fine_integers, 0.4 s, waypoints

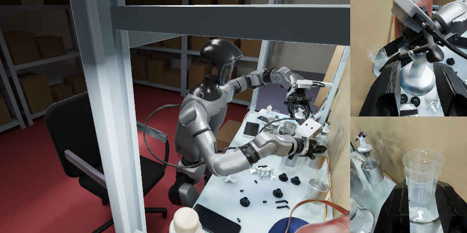R 393 35 193, 65 73 -21, 75 -67 -2, 25. L 313 66 268, 32 -85 -41, -94 -33 -4, 34. Camera 307 -717 610, -48 75 -46, 84 54 0
39347,3536,19342,-19286,-8492,-15414,2516,31341,6620,26790,18080,-13119,11970,3419

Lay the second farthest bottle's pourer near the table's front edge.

39578,3750,17869,-19274,-8572,-15412,0,27479,6471,22257,18965,-14567,10354,12
